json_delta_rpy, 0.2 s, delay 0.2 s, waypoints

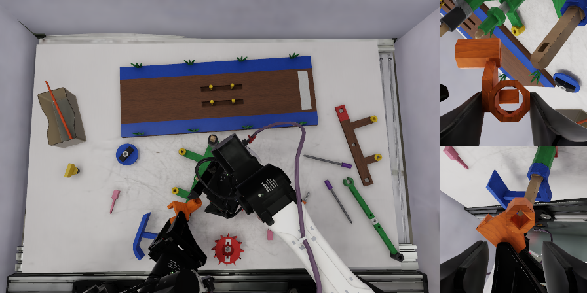R 272 29 192, -8 46 -88, -59 -74 -33, 47. L 220 87 173, 56 -30 -77, -49 64 -59, 35. Camera 310 -6 841, 13 -1 -99, 0 -100 1

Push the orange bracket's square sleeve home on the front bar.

{"right": {"position": {"x": -4.0, "y": 12.0, "z": -24.0}, "rotation": {"roll": -0.1, "pitch": -1.0, "yaw": 0.2}, "grip": 0.56}, "left": {"rotation": {"roll": 0.4, "pitch": -0.1, "yaw": -0.3}, "grip": 0.00}}
